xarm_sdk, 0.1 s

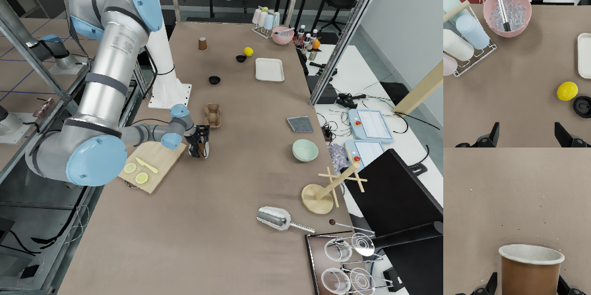R 262 -478 25, 21 0 -98, -2 -100 0, 88. L 506 774 270, 15 2 -99, 3 -100 -1, 87. Camera 413 -1070 914, -3 57 -82, 100 6 1
right.set_servo_cartesian([262.0, -477.9, 25.3, -179.9, -12.0, -1.4])
right.set_gripper_position(850)
left.set_servo_cartesian([506.0, 774.0, 269.8, -179.3, -8.6, 1.5])
left.set_gripper_position(847)

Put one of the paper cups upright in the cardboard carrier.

right.set_servo_cartesian([262.2, -479.4, 25.4, -180.0, -11.9, -2.0])
